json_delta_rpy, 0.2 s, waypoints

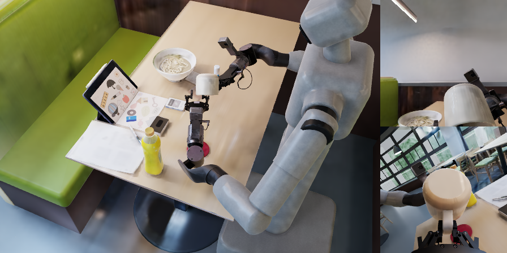R 364 -74 192, 22 97 3, 86 -18 -47, 15. L 418 9 204, 32 -90 28, -94 -33 2, 34. Camera 90 895 1090, 25 -61 -75, -93 -37 0

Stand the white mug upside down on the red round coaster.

{"right": {"position": {"x": -0.3, "y": 5.6, "z": -6.8}, "rotation": {"roll": -2.2, "pitch": -0.8, "yaw": 0.0}, "grip": 0.00}, "left": {"position": {"x": -10.7, "y": 31.3, "z": -8.7}, "rotation": {"roll": 0.1, "pitch": 0.1, "yaw": 0.1}, "grip": 0.49}}
